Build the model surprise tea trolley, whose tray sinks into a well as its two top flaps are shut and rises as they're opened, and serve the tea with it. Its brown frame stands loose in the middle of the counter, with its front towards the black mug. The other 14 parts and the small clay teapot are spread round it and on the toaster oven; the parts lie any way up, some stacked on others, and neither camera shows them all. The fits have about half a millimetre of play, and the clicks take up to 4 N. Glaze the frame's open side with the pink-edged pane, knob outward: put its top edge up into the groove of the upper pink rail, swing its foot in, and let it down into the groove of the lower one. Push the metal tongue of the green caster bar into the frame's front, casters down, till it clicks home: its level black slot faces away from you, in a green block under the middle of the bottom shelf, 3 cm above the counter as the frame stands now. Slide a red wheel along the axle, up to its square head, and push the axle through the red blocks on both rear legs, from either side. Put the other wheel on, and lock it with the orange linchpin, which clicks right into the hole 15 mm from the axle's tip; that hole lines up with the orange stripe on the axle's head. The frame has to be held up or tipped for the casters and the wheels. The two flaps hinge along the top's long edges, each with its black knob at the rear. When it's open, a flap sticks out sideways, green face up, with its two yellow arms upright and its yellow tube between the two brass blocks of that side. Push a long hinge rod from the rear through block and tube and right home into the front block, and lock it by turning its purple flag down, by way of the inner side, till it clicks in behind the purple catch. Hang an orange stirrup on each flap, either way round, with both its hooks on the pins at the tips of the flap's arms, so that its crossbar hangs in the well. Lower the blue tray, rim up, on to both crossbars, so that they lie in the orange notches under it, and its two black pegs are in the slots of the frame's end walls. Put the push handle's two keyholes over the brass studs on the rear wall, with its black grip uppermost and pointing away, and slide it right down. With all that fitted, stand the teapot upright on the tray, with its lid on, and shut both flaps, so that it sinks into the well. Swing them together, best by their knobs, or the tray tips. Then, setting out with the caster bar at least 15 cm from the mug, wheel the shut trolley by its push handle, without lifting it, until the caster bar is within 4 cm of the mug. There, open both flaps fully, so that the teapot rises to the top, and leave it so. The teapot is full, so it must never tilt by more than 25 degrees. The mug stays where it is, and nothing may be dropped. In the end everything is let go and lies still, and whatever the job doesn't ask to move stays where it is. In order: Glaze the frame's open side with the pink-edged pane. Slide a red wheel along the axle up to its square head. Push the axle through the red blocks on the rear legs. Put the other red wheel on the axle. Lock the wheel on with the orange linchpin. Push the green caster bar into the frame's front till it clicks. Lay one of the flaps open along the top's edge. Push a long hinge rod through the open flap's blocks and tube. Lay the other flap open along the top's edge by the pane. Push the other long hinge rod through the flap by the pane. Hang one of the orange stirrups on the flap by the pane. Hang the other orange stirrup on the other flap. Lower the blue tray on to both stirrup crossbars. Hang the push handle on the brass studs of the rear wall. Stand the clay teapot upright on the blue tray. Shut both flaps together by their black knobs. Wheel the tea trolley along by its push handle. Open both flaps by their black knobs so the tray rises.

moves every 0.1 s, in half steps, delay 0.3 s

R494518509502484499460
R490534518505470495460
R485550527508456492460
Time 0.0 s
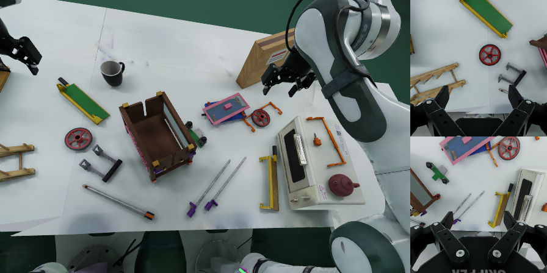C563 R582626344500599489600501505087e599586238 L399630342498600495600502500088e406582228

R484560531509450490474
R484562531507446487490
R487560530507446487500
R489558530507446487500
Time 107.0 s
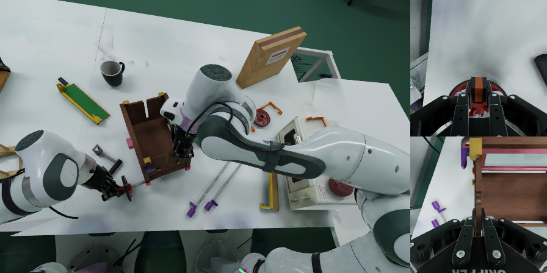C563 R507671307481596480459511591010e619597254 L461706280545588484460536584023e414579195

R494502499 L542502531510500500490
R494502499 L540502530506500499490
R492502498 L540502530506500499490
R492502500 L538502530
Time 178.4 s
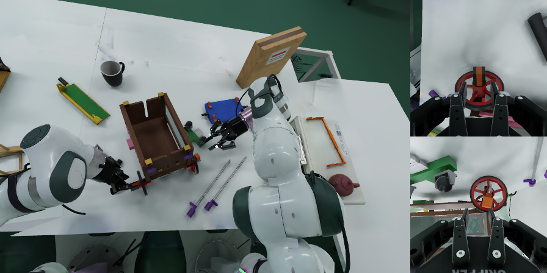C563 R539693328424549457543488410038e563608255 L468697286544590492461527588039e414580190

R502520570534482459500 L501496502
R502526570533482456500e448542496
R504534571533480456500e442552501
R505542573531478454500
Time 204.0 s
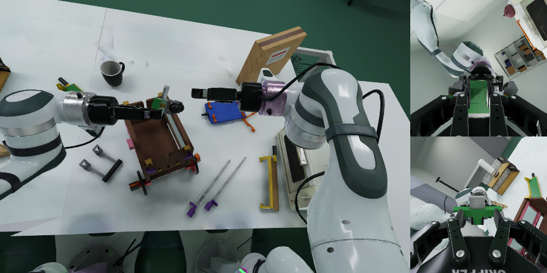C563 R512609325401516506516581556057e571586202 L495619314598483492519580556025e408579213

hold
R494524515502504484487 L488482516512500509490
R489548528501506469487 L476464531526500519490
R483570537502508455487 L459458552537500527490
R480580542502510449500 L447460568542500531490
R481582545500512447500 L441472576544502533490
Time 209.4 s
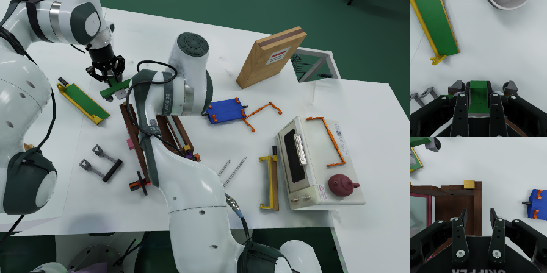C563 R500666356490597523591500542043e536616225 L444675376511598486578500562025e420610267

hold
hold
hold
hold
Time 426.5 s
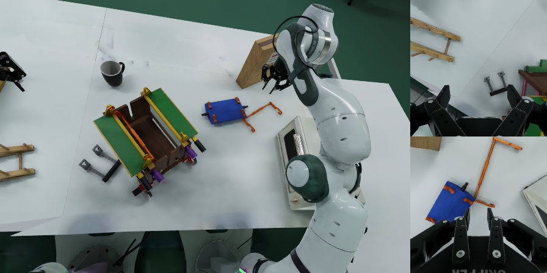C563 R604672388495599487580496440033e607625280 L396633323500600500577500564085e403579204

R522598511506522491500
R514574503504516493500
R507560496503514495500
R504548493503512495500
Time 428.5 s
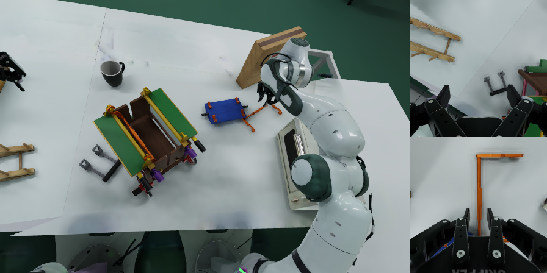C563 R613703394504600493558492419033e610623279 L396633323500600500577500564085e403579204

R496506491
R497504495
hold
hold
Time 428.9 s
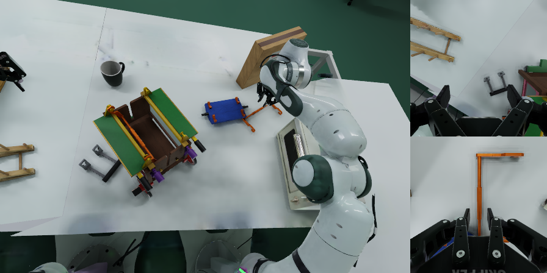C563 R612703393505600493558492419033e610622278 L396633323500600500577500564085e403579204

hold
hold
hold
hold
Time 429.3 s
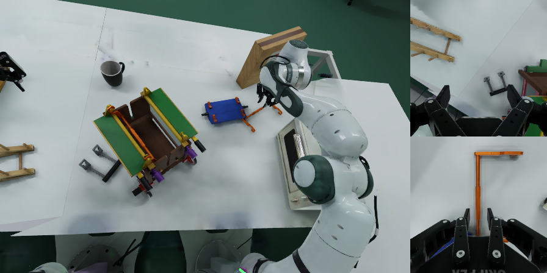C563 R612704392505600493558492419033e610621278 L396633323500600500577500564085e403579204

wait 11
R500526500
R502546499
R503560497
R505562495
R505546495
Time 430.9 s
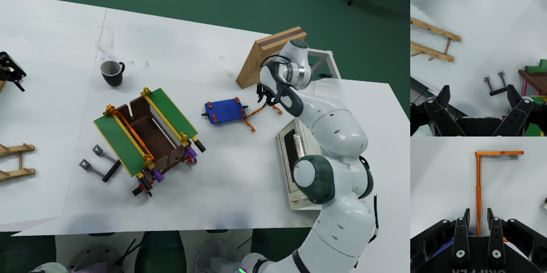C563 R612705393504600493558492419033e610622278 L396633323500600500577500564085e403579204

R508536494
R506528493
R506526493
R508526494
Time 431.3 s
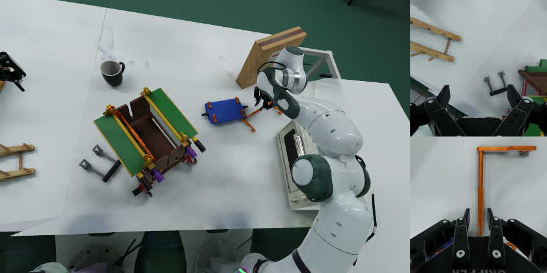C563 R612712393503600493558492419033e611623279 L396633323500600500577500564085e403579204

R508526494
R508526494
R508526494
R510520494
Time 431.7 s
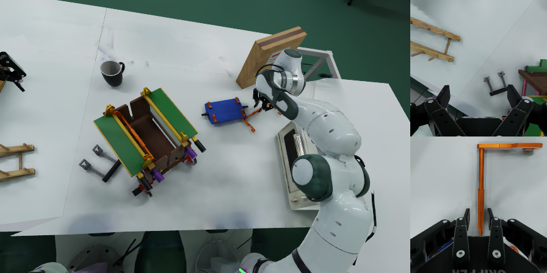C563 R612715392503600493558493419033e611624279 L396633323500600500577500564085e403579204

R509516496
R509510496
R509508496
R509506496
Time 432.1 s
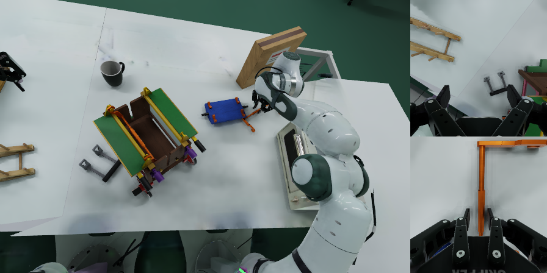C563 R612718392502600493558493419033e611625280 L396633323500600500577500564085e403579204

R509506496
R509506496
R507504496
R508504494
R506504493
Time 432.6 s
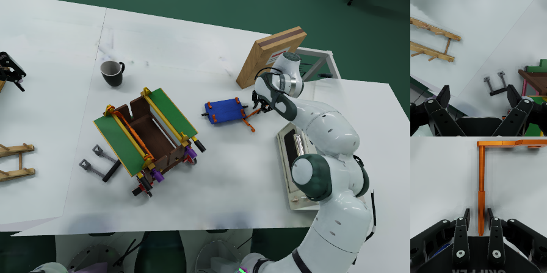C563 R612718392502600493558493419033e612625280 L396633323500600500577500564085e403579204

R506504493
R504504493
R504504493
R503504495
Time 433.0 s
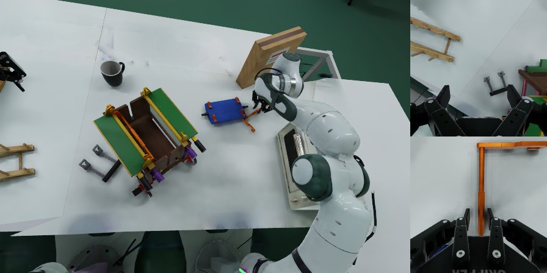C563 R612718393503600494558493419033e612624279 L396633323500600500577500564085e403579204

R501504496
R501504496
R499504498
R499504498
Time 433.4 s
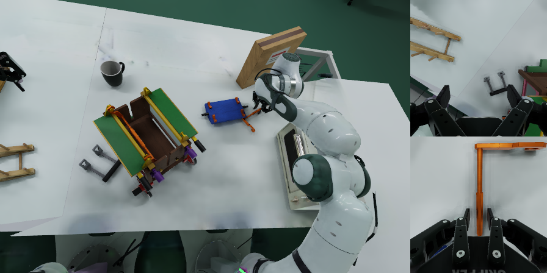C563 R613718392504600494558493419033e612624279 L396633323500600500577500564085e403579204

R499504498
R499504498
R499504498
R499504498
R499504498
R499504498
R499504498500500500466
R499504498498500500466
R499504498498500500467
R499504496498500500483
R499504498498500500488
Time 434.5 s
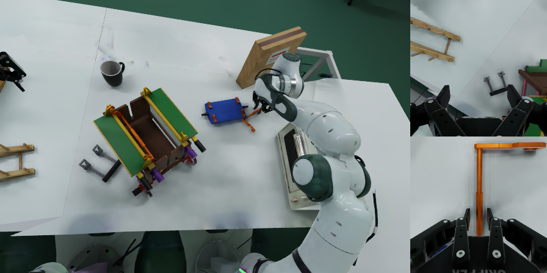C563 R613718392504600494558493419016e612624279 L396633323500600500577500564085e403579204

R499504498498500500488
R499504498498500500488
R499504498
R499504498
R499504498
R499504498
R504502482
R507502469
R509468461
R510434459
R507390469
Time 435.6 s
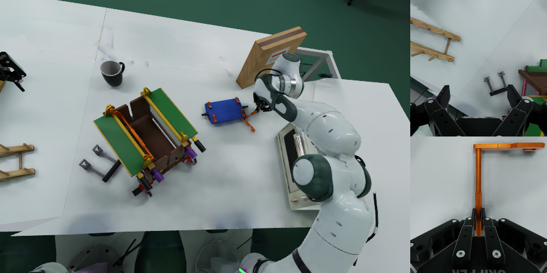C563 R613718391505600494558492419011e612622278 L396633323500600500577500564085e403579204

R501350478
R493368486
R486402490503498505490
R481444495502496509490
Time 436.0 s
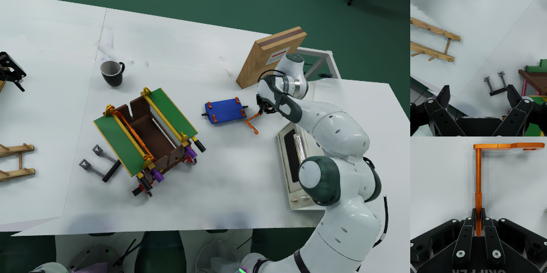C563 R616713387506600492557490419011e612618275 L396633323500600500577500564085e403579204

R480472499500496508490
R479480501500496510490
R481478504502496511490
R482476506502496509490
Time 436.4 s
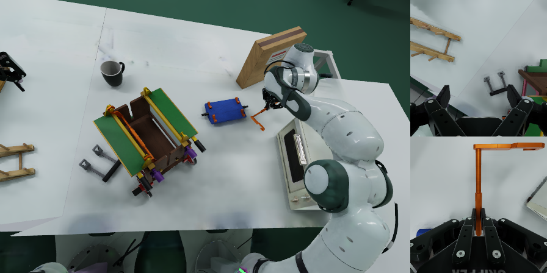C563 R617702385508599493557489418011e612612272 L396633323500600500577500564085e403579204

R490478506503496507490
R495482505
R497490503
hold
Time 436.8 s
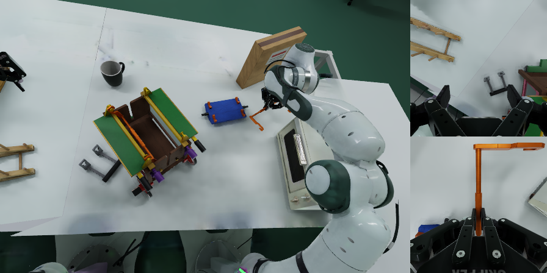C563 R615700385505600493558492419011e612612271 L396633323500600500577500564085e403579204

hold
R500504502
R501504502
R501504502
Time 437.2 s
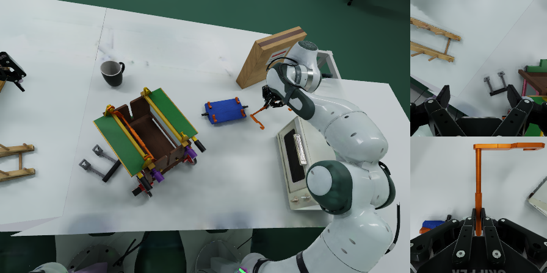C563 R615698385503600494559493419011e612611271 L396633323500600500577500564085e403579204

R501504502
R501504502
R501504502
R501504502
R501504502
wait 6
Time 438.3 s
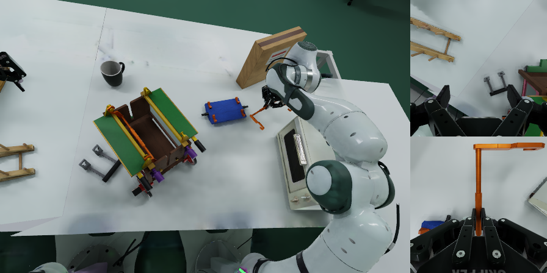C563 R615699386503600494559493419011e612612271 L396633323500600500577500564085e403579204

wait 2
R496470499501492496490 L478500499
R495440497503484497490 L457500498
R491414494503478495490 L437500495
R490424489501482494490 L448500496
R484418482502480492490 L443500497
R477418476502478492490 L441500498
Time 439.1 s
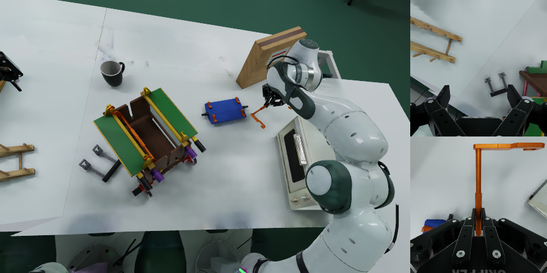C563 R615696387503600495562494421011e612611271 L393633323500600500576499565085e403579204

R472410473502474490490 L433500498
R479430475500480490490 L447500500
R472432471500478490490 L444500501
R465432467500476490490 L439498504
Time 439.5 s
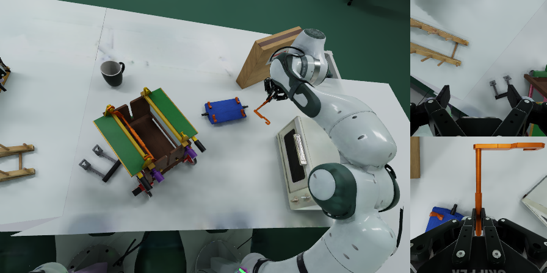C563 R612684386505600497569495428011e610608268 L385633322501600500576499565085e402579204

R455428463502474490490 L429498504
R469444466502480490490 L441498507
R462446460501480488490 L458498511499504506500
R457448455501478488490 L476498515499504506500
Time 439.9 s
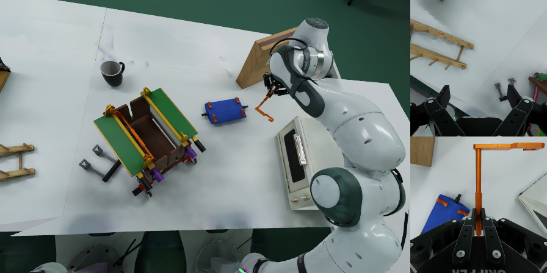C563 R606674384506600499576495435011e608604265 L378634320502600501576498565085e402579203

R446444450501474486490 L485496519499504506500
R459456455501480488490 L486496517499504506500
R456458452501478488490 L486496517499504506500
R452460450501476488490 L487498513499502506500
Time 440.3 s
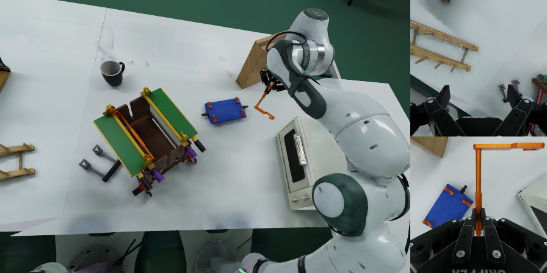C563 R599665382508600502582494443011e606600261 L373634319503600501576498565085e401579204

R443458447501474486490 L489498510
R458468453501480486490 L495498505
R454470452501480486490
R450470449501478486490
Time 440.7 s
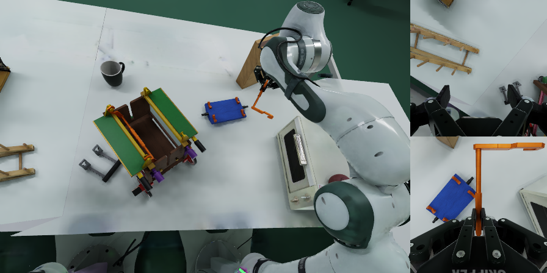C563 R589658378510599504589493454011e602597256 L371633321501600500577499564085e401579206

R439468446501474486490 L503500495
R455476454501480486490 L503500495
R454476452501480486490 L503500495
R450478451502478484490 L501500494
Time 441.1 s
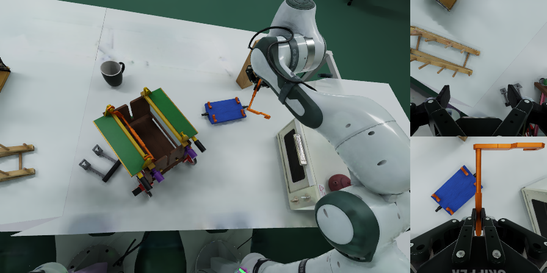C563 R581654374512599506592491462011e600594253 L371633322500600500577500564085e401579207

R439476446502476484490 L501500494
R455482454503482486490 L501500494
R453482454503480486490 L501500494
R451482454502478484490 L503500495
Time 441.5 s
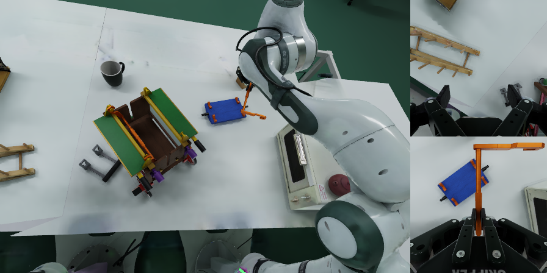C563 R569650368515598508596487474011e597592249 L371633322500600500577500564085e401579207

R440482451502474484490 L503500495
R454486458501480486490 L503500495
R451488457503480486490 L501500496
R451488455504478484490
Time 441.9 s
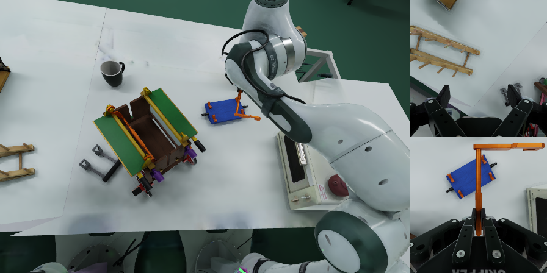C563 R561648364517598510597485482011e594591247 L371633322500600500577500564085e401579207

R439488453504476484490
R456490459504482484490
R452490458502480484490
R449490457502478484490
